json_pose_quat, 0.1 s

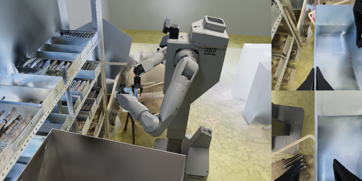R 354 -63 398, -5 42 -91, 99 13 0, 49. L 460 22 427, 12 -77 -63, -99 -14 -1, 3. Camera 140 1575 1577, 11 -82 -56, -99 -14 0
{"right": {"position": [0.354, -0.063, 0.398], "rotation": [0.161, -0.643, -0.735, -0.143], "gripper": 0.049}, "left": {"position": [0.460, 0.022, 0.427], "rotation": [0.279, 0.682, -0.591, 0.327], "gripper": 0.003}}

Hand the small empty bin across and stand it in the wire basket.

{"right": {"position": [0.353, -0.062, 0.395], "rotation": [0.162, -0.640, -0.737, -0.142], "gripper": 0.008}, "left": {"position": [0.459, 0.022, 0.426], "gripper": 0.000}}
